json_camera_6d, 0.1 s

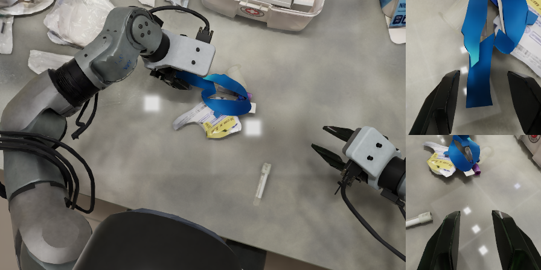R 193 7 599, -65 -42 63, 58 -81 5, 28. L -19 -109 670, 49 25 84, -34 94 -8, 45. Camera 714, -2 -8 -100
{"right": {"position": [0.193, 0.007, 0.599], "rotation": [-0.493, -0.402, -0.772, 0.583, -0.811, 0.050], "gripper": 0.028}, "left": {"position": [-0.019, -0.109, 0.670], "rotation": [0.803, 0.246, -0.543, -0.340, 0.937, -0.078], "gripper": 0.045}}

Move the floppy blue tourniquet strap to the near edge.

{"right": {"position": [0.193, 0.007, 0.599], "rotation": [-0.493, -0.403, -0.771, 0.584, -0.810, 0.051], "gripper": 0.028}, "left": {"position": [-0.019, -0.109, 0.670], "rotation": [0.802, 0.246, -0.544, -0.340, 0.937, -0.078], "gripper": 0.044}}
